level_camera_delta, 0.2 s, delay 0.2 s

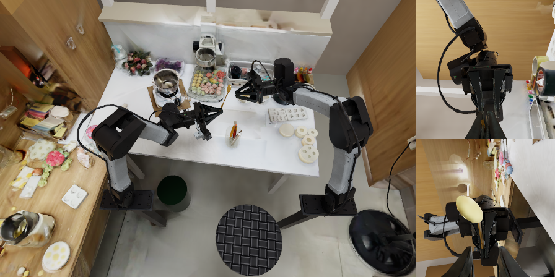R 108 718 570, -98 13 -12, 14 99 -2, 22. L 29 726 492, 98 -13 17, 12 99 2, 3. Camera 933, -2 89 46, 100 2 0

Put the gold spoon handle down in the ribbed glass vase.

R496501501501499501499 L500502499499499501497
